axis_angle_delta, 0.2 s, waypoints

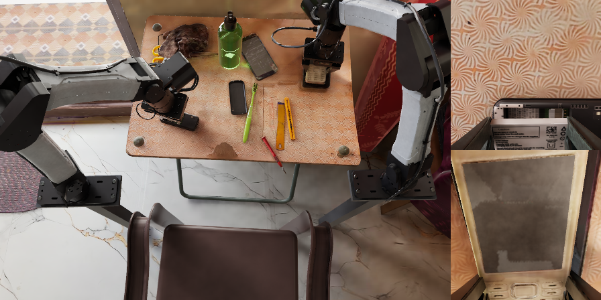R 335 -241 27, -2 -1 -100, -18 -98 1, 54. L 213 166 39, 26 -5 -97, -32 -95 -4, 52. Camera -219 15 886, 34 1 -94, -2 -100 -2

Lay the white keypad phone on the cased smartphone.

right gripper: 4.4
left position: 0.4 -0.2 -1.6; rotation: -0.07 -0.94 -0.35 1.1; gripper: 4.1
